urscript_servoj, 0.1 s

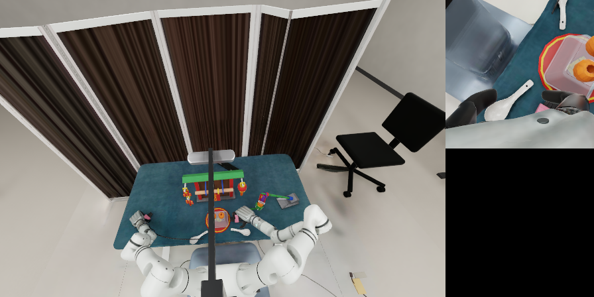R joints 37 -69 8 -121 -55 47 -41, 299 -105 144, -26 43 -86, 86 51 0, 54, tips 0 94 122, -9 137 139, -14 82 80, -29 82 69, -48 84 66. L joints -38 -93 1 -44 7 45 10, 434 543 13, 38 -32 -87, 64 77 0, 68, tips -2 83 125, 12 140 140, 14 82 76, 29 81 63, 47 85 58. Camera -106 -20 1255, 69 -2 -73, -7 -100 -4
servoj([0.6421, -1.2110, 0.1375, -2.1075, -0.9594, 0.8223, -0.7069]) # right
rq_move(111) # right
set_thumb([0.000, 0.094, 0.122]) # right
set_index([-0.009, 0.137, 0.139]) # right
set_middle([-0.014, 0.082, 0.080]) # right
set_ring([-0.029, 0.082, 0.069]) # right
set_little([-0.048, 0.084, 0.066]) # right
servoj([-0.6659, -1.6295, 0.0227, -0.7743, 0.1274, 0.7907, 0.1725]) # left
rq_move(75) # left
set_thumb([-0.002, 0.083, 0.125]) # left
set_index([0.012, 0.140, 0.140]) # left
set_middle([0.014, 0.082, 0.076]) # left
set_ring([0.029, 0.081, 0.063]) # left
set_little([0.047, 0.085, 0.058]) # left

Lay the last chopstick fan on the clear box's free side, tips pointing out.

rq_move(97) # right
set_thumb([0.000, 0.095, 0.121]) # right
rq_move(84) # left
